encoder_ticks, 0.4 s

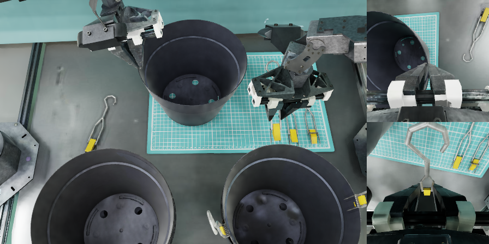R joints -17 -9 31 11 64 60, 56 -169 139, -13 11 -98, 14 -98 -13, 23. L joints 36 4 10 -21 75 132, 167 120 179, -28 -23 -93, -1 97 -24, 1. Camera -275 16 767, 45 1 -89, -1 -100 -2
1850,1941,2405,2168,2773,2729,23,2461,2099,2162,1804,2902,3554,1

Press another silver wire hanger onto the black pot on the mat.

2011,1911,2317,1922,2780,2931,0,2459,2102,2161,1809,2907,3555,0
